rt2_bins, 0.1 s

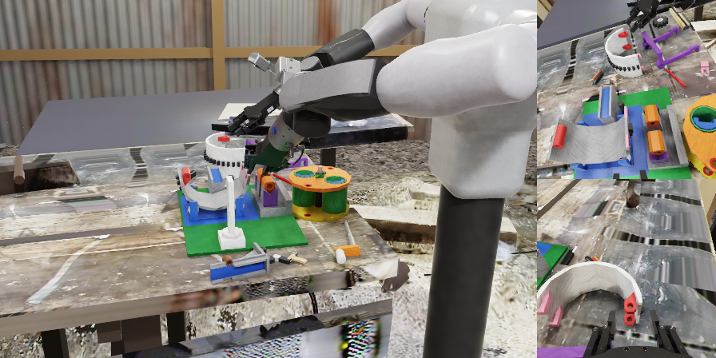R 475 -376 90, 80 31 -51, 37 -93 2, 39. L 438 32 128, 28 -69 -67, -96 -13 -26, 23. Camera 489 1137 531, -6 -93 -36, -100 6 0

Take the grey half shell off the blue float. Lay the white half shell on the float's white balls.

0 128 128 128 128 128 128 110 128 128 128 128 128 128 171
